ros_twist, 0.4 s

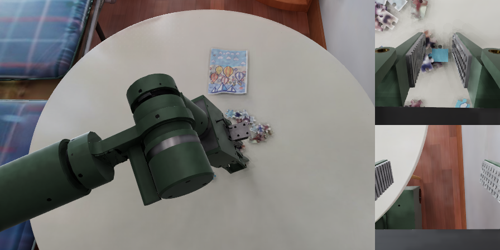R 321 -433 131, 32 1 -95, -2 -100 -2, 85. L 490 -99 22, 17 -36 -92, -93 -37 -3, 29. Camera 279 -48 604, 41 10 -91, 12 -99 -6

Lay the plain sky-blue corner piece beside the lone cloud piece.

right_twist: {linear: {x: 0.000, y: 0.000, z: 0.000}, angular: {x: 0.00, y: 0.00, z: 0.00}}
right_gripper: {position: 0.085}
left_twist: {linear: {x: -0.003, y: 0.011, z: -0.004}, angular: {x: 0.00, y: 0.00, z: 0.00}}
left_gripper: {position: 0.030}
